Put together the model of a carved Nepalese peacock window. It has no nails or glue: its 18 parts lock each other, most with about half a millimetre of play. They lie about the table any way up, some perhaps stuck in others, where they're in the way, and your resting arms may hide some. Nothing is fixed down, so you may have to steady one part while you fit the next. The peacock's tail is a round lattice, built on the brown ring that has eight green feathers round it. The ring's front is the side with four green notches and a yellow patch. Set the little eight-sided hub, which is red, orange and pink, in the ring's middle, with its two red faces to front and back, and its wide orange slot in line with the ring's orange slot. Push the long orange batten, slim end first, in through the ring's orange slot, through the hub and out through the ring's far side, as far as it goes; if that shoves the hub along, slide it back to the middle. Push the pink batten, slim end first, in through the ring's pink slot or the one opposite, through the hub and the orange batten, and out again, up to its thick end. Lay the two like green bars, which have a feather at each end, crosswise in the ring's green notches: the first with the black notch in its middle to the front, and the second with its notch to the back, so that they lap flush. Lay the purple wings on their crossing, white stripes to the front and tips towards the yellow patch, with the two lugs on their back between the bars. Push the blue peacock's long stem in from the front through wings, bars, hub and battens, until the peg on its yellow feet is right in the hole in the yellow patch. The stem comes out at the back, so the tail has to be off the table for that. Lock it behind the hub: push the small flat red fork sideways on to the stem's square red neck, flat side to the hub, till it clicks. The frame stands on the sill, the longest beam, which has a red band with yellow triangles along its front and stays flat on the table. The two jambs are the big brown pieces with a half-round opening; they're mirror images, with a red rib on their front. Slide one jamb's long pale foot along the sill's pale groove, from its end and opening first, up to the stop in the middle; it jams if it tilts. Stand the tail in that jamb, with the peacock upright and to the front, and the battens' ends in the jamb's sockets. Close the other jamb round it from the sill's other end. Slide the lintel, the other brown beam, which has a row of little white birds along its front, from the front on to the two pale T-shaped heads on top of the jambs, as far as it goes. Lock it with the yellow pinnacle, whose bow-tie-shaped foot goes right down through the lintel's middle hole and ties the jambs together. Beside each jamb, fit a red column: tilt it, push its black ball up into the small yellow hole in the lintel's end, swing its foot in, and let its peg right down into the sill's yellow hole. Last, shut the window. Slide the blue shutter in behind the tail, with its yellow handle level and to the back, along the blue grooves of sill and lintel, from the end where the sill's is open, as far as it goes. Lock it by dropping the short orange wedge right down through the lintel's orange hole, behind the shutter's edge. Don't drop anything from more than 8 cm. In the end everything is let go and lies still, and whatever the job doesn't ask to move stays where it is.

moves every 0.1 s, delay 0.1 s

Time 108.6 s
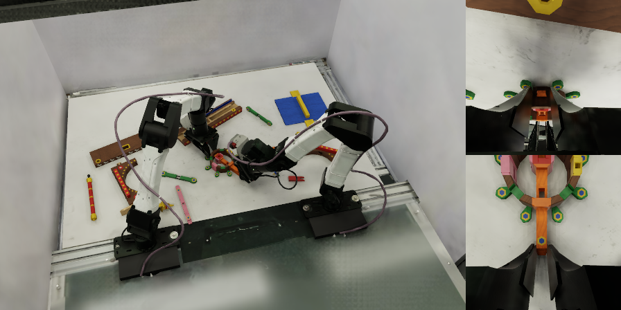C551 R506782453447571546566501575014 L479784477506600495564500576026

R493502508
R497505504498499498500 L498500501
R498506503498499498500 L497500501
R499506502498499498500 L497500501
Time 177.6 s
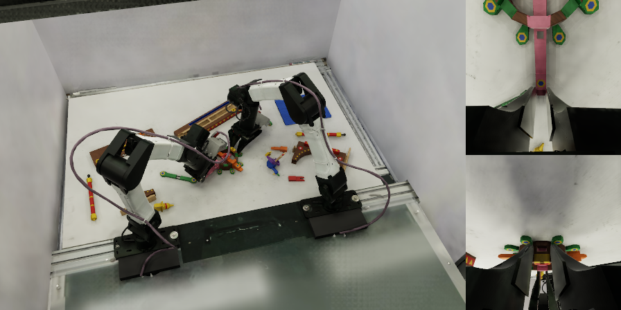C551 R502783481486598484573500432025 L473782449529589535574502433014

L507500508
L507499508
L505499505
L504499505
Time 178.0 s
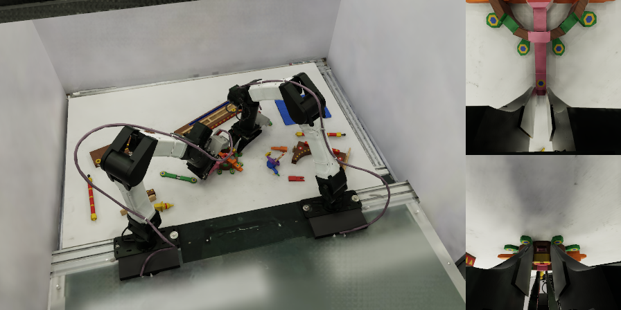C551 R502783481486598484573500432025 L475782452530589536574502433014

L505499505
L505499505
L503500503
hold
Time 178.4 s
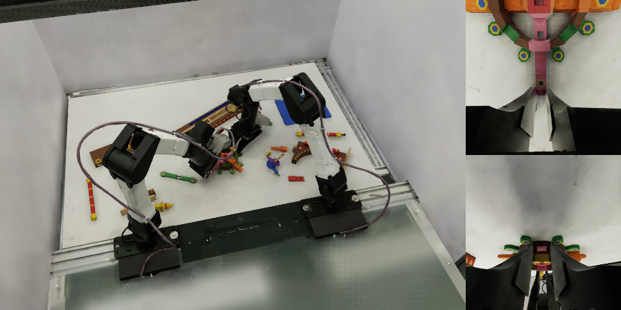C551 R502783481486598484573500432025 L476782454530589536574503432014

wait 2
L504500505
L508499509
L509499510
L508499509
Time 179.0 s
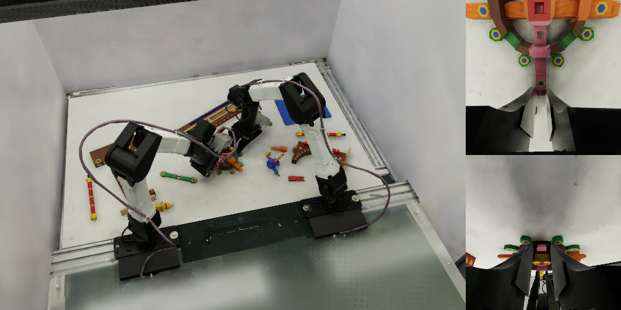C551 R502783481486598484573500432025 L478782455530589536574503432014

L506500506
L506500506
L505499506
L505499506
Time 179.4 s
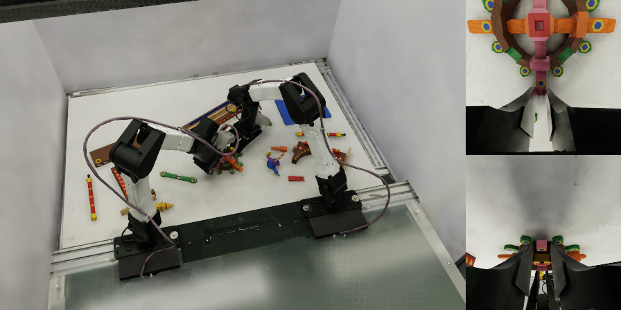C551 R502783481486598484573500432025 L480782458530588536574502432014

L505499505
L504500504
L502500502
L501499502
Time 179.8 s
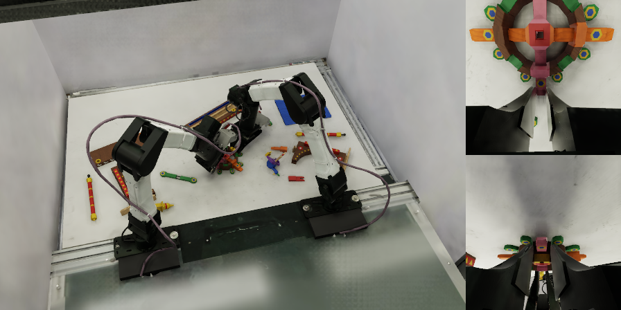C551 R502784481486598485573500432025 L481782459530589535574502432014

L501499502
L501499501
L501499502
L501499502
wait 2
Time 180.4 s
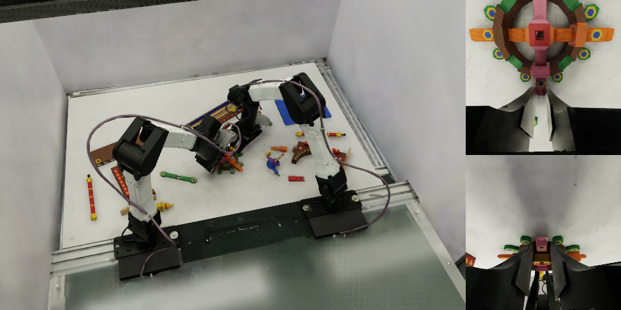C551 R502784481486598485573500432025 L481782459529589535574502432014

hold
L501499501
L501499501
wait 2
L501499501501500499518
L501499501501500499518
L500500500500500500514
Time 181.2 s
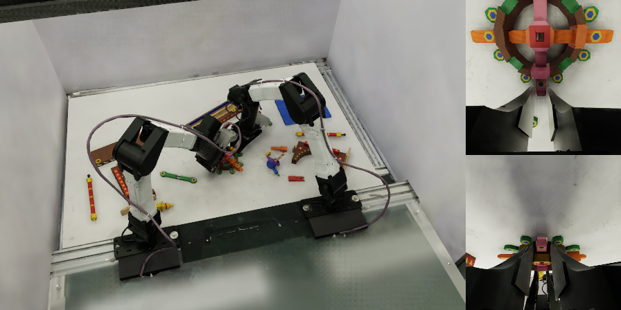C551 R502784481486598485573500432025 L482782460530588536574503432024

L497503495
L495504493497500502500
L495504493497500502500
L495504493497500502500
L495504493497500502500
L496504493497500502500
